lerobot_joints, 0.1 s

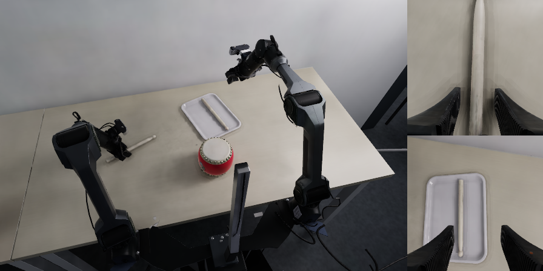R joints 7 122 -117 17 65 -13, 517 -196 206, 40 29 -87, 31 -94 -17, 54. L joints 16 120 -69 -40 49 108, 388 300 15, 16 -43 -89, -92 -40 3, 39. Camera -292 105 895, 61 -12 -78, -20 -98 0
{"right_j1.pos": 7.5, "right_j2.pos": 121.8, "right_j3.pos": -117.1, "right_j4.pos": 16.5, "right_j5.pos": 65.1, "right_j6.pos": -13.3, "right_grip.pos": 58, "left_j1.pos": 15.5, "left_j2.pos": 120.1, "left_j3.pos": -69.0, "left_j4.pos": -39.6, "left_j5.pos": 48.9, "left_j6.pos": 108.4, "left_grip.pos": 41}

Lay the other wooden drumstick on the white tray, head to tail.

{"right_j1.pos": 7.5, "right_j2.pos": 121.8, "right_j3.pos": -117.1, "right_j4.pos": 16.5, "right_j5.pos": 65.1, "right_j6.pos": -13.3, "right_grip.pos": 59, "left_j1.pos": 15.5, "left_j2.pos": 120.1, "left_j3.pos": -69.0, "left_j4.pos": -39.6, "left_j5.pos": 48.9, "left_j6.pos": 108.4, "left_grip.pos": 38}
